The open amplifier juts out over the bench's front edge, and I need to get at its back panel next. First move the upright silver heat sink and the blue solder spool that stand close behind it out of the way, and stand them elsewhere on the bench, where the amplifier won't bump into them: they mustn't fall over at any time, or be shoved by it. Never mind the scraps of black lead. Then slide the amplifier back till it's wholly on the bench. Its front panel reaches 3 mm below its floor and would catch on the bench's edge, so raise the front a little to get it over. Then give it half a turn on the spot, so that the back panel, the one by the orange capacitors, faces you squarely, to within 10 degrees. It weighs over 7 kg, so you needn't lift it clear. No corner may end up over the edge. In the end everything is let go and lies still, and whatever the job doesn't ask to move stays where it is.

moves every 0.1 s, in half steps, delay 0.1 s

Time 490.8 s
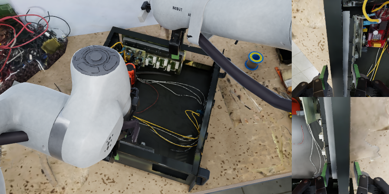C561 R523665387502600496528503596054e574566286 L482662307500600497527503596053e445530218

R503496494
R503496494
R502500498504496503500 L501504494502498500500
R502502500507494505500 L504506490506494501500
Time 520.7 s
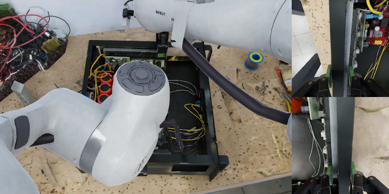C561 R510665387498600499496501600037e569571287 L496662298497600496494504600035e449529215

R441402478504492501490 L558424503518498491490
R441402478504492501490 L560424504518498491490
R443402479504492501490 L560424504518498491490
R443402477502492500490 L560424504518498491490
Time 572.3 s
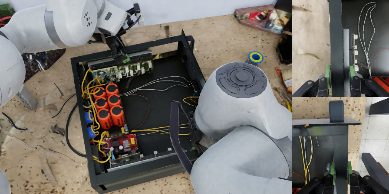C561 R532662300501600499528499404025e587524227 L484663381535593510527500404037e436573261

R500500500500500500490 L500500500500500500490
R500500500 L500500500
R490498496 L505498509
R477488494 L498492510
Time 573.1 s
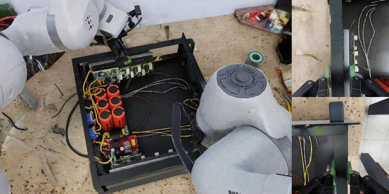C561 R533665300501600498528497404025e587524228 L485664380536593510528500404037e436572261

R467484493504498501529 L498490510500500500517
R470486497504500501519 L499492506500500502512
R478488509504502503506 L501500496
R488494512 L503504492
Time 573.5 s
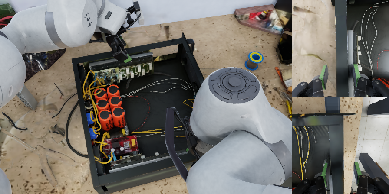C561 R530663297502600498529498404053e587524227 L484663382536593512528501404054e436573261

R494498513 L503504492
R496502510 L501504492
R499504506 L501504492
R499506504 L497502493
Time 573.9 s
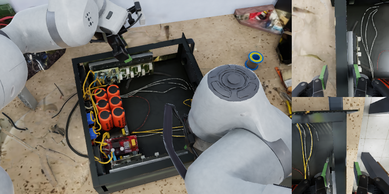C561 R529662299501600499528499404053e587524227 L485663382536593512528501404054e437573261

R500506502 L497502493
R498506502 L497500495
R498508502504500501500 L492502497497502504500
R500510502506502503500 L488504496497502508500
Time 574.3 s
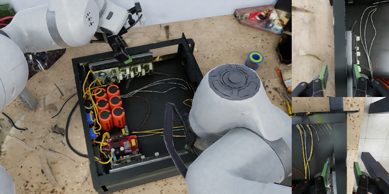C561 R529662299501600499528499404053e587524227 L485663382535593511527500404054e437573261

R500510500 L490502498497502506500
R505512497 L494502501
R507510497 L495502503
R505508497 L495504503
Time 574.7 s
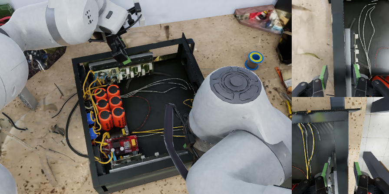C561 R529662299499600501527501404053e587524227 L484663381534594509527499404054e437574261

R505506497 L495504503
R505506497 L498504502
R505506497
R504504499
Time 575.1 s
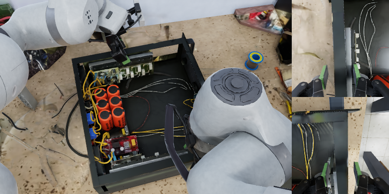C561 R529663299499600501527501404053e587524227 L484663381534594509526499404054e437574261

hold
hold
hold
hold
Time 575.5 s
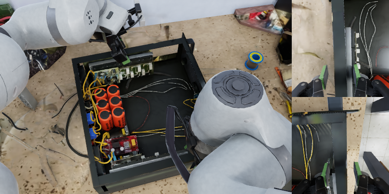C561 R529663299499600501527501404053e587524227 L484664381533594509526500404054e437574261

R508502503 L500502498
R512504504 L501502496
R517506505498500498500 L501504496
R521508507 L501504494
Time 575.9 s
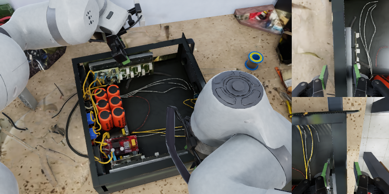C561 R530664299500600501527501404053e587524227 L484664381533594509526500404054e437574261

R523508508 L501506492
R525508510 L501506492
R521506509 L501506492
R515504508 L501504492
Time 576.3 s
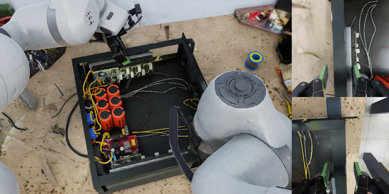C561 R532664299500600501526501403053e587524227 L484664381533594508526499404054e437574261

R511504508 L501502494
R509502506 L501500494
R509502506 L501498496
R509502506 L499496496
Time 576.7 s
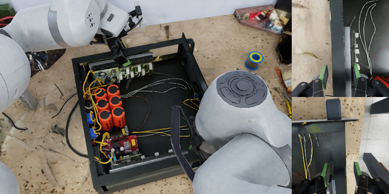C561 R533665299501600501525501403053e587524227 L484665381533594508526499404054e437574261

R507502505 L497494495
R505502505 L497492495
L497492495
L498494498
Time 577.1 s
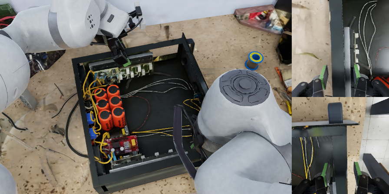C561 R534665300501600501526501404053e587524228 L484665380533594509527500404054e437574261

hold
hold
hold
hold
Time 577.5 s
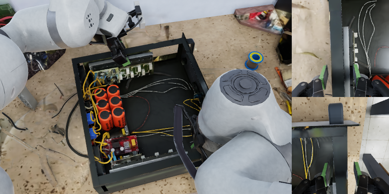C561 R534665300501600501527500404053e587524228 L484664380533594509526500404054e437573261

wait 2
R498498500498502500460 L500502502500500500460
R498498500498502500460 L500502502500500500460
R498498500498502500460 L500502502500500500460
R498498500498502500466 L500502502500500500463
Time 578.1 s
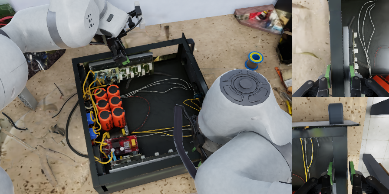C561 R534665300500600501527500404029e587524228 L484664380533594509526500404036e437573261

R498498500498502500475 L500502502500500500463
R498498500498502500475 L500502502500500500463
R498498500498502500475
hold
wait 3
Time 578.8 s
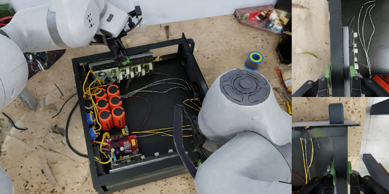C561 R534665300501600501527500404025e587524228 L484664380533594509526500404037e437573261

hold
hold
hold
hold
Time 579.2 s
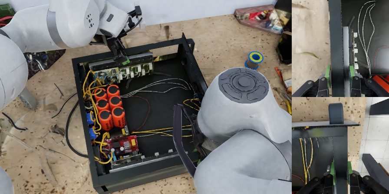C561 R534665300501600500527499404025e587524228 L484664380533594509526500404037e437573261

hold
R496494501 L501496504
R495490503 L503488505502500500490
R495486507502502502490 L503482507
R492480509 L505476509
R494476511 L502470511502498498490
R496472512506502503490 L500464510
R496468514506502503490 L498458512
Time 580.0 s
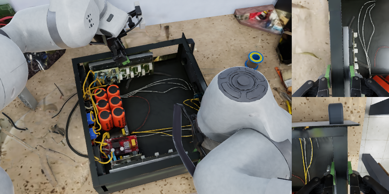C561 R534665300501600499526499404025e587524228 L484664380533594509526500404037e437573261

R497464516506502503490 L498452512
R497460518508502503490 L496446514504498499490
R499456520508502503490 L494440513
R501452520508502503490 L492434515
R500448522510502504490 L490428515
R502444525510502504490 L487422516
R502440527510502504490 L487416516
R503436529510502504490 L485410518506498499490
R505432529512502504490 L483404518506498499490
R507432530512502504490 L479406517506498501490
R509434530512502504490 L477406517506498501490
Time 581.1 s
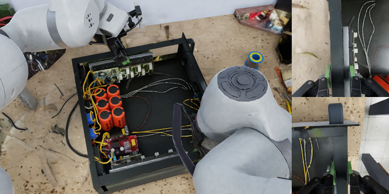C561 R534665300501600499526499404025e587524228 L484664380533594509526499404037e437573261

R511434530512502504490 L473408514506498501490
R512434528512502504490 L471408514506498501490
R514434529512502504490 L470408511
R515434531512502504490 L468408511
R515434531512502504490 L466408509
R517434531512502504490 L467408507
R519434531512500504490 L465408506506498501490
R519434533512500504490 L463408504506496501490
R521434534512498504490 L461408504506496501490
R521434534512498504490 L459408502506494501490
R523434534512498504490 L460408500506494501490
R523436534512496502490 L460408500506494501490
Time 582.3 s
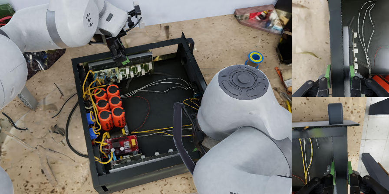C561 R534665301501600499527498404025e587524229 L483664380533594509527499404036e437573261

R525436532512496502490 L460408498506492501490
R525436532512496502490 L458410495506492501490
R527436533512496502490 L459410493506492501490
R527438533512494502490 L459410493506492501490
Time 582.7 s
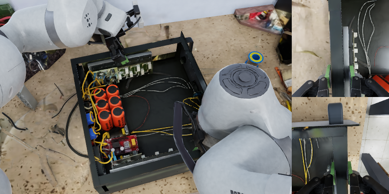C561 R534665301501600499527499404025e587524229 L483664380533594509528499404037e436572261

R529438531512494502490 L461410492506492501490
R529438531512494502490 L461410490504492503490
R530440529512494502490 L461412488504492503490
R530440529512494502490 L461412488504492503490
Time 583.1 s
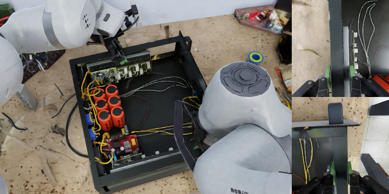C561 R534664302500600499529499404025e587524229 L482664380533594510529500404037e436571260

R532440529512494502490 L462412486504492503490
R532440529512494502490 L462412486504492503490
R532440529512494502490 L462412484504492503490
R532440527510494502490 L462412484504492503490
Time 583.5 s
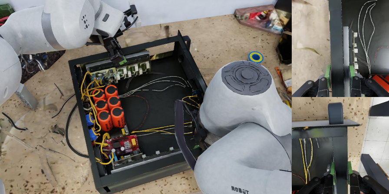C561 R534664302500600499530499405025e587524229 L481664380533594510531500405036e435571260

R532440527510494502490 L462412482504492503490
R532442527510494502490 L462412482504492503490
R532442527510494502490 L463412480504492503490
R532442527510494502490 L465412480504492503490
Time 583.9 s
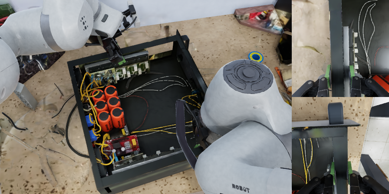C561 R535664303500600499532499405025e587524229 L480664379533594511533500406037e435569259

R532442525512494502490 L465412478504492501490
R532442525512494502490 L465414478504492501490
R534442526512494500490 L465414478502492500490
R534442526512494500490 L465414476502492502490
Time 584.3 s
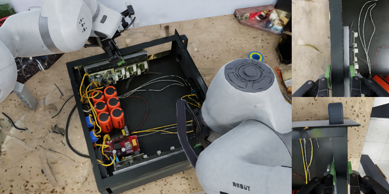C561 R535664303500600499534499406025e587524229 L479664379532594512534500406037e434568259

R534442526512494500490 L465414476502492502490
R534442526512494500490 L465414476502492502490
R536442526512494500490 L466414474502492502490
R536442528512492500490 L466414474502492502490
